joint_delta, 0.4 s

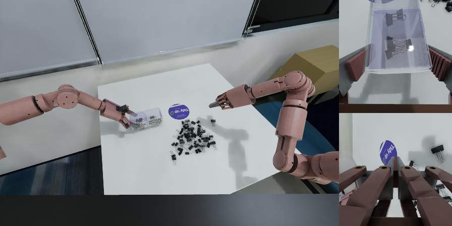R joints -66 93 124 -101 34 105 30, 569 -212 132, 38 55 -74, -40 -62 -67, 0. L joints -119 -61 137 -95 -60 49 23, 534 172 55, 17 -63 -75, -96 -27 0, 69. Torso joints 67. Base. Camera 59 0 658, 66 0 -75, 0 -100 -1

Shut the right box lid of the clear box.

L552558472468463483544489 B500500501
